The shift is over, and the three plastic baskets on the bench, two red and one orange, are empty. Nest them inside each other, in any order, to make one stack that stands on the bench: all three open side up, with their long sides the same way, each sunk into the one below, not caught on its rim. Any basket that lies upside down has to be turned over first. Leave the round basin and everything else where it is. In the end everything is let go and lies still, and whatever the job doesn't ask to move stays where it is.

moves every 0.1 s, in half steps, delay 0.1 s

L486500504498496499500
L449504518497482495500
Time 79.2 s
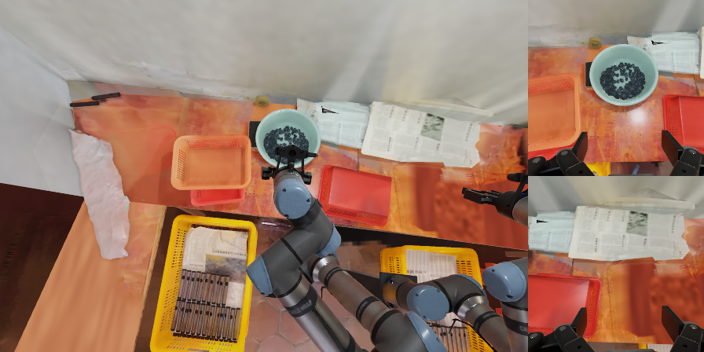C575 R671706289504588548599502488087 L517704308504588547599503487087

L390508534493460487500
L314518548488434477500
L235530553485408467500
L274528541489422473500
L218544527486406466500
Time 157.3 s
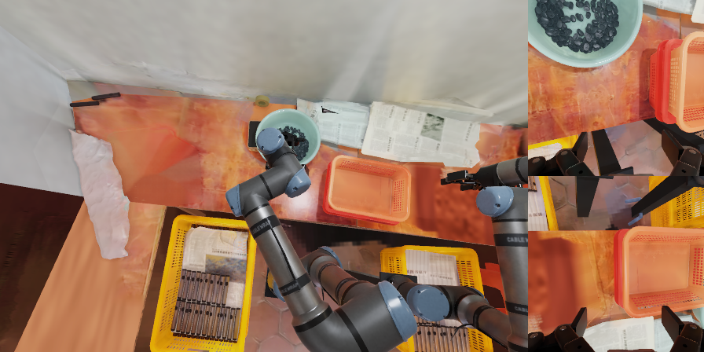C575 R666727298471596504406471519087 L526740312528596494594472481088

hold
hold
hold
hold
hold
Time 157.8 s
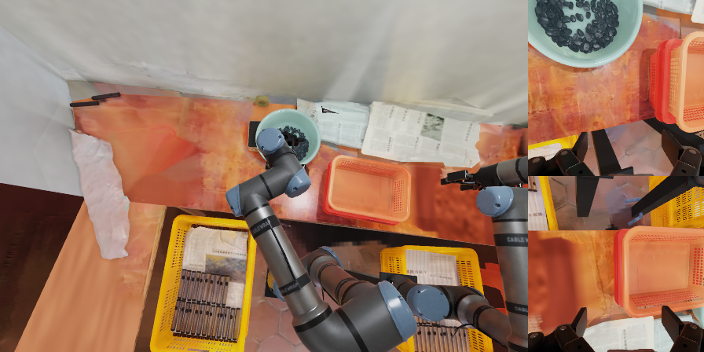C575 R666727298471596504406471519087 L526740312528596494594472481088

hold
hold
hold
hold
hold
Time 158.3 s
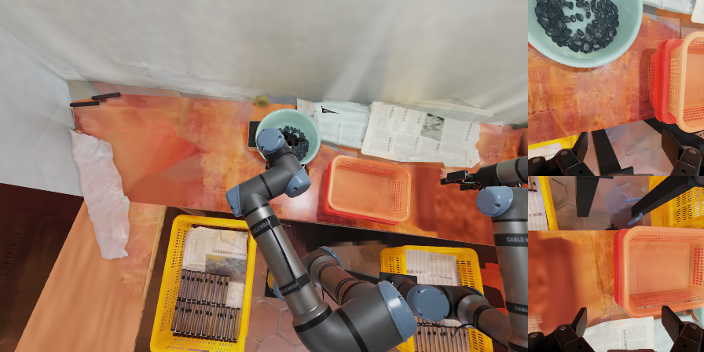C575 R666727298471596504406471519087 L526740312528596494594472481088

done
